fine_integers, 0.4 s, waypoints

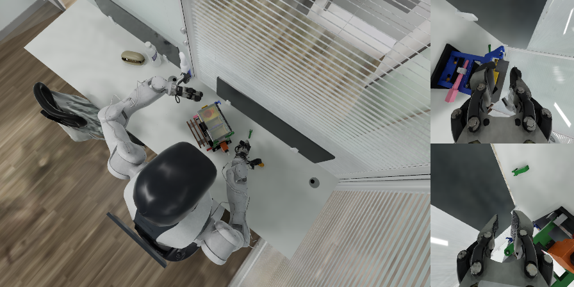R 472 -74 130, 82 26 -52, -58 33 -74, 23. L 504 309 212, 54 -78 -31, 19 -24 95, 24. Camera 139 -96 1312, 17 13 -98, 63 -77 1
47236,-7372,12980,-13506,16690,-4445,2284,50417,30937,21170,18138,5822,3955,2409

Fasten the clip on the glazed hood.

50470,-7897,9115,-9357,22966,-1220,2390,50425,30924,21159,18152,5816,3963,2370
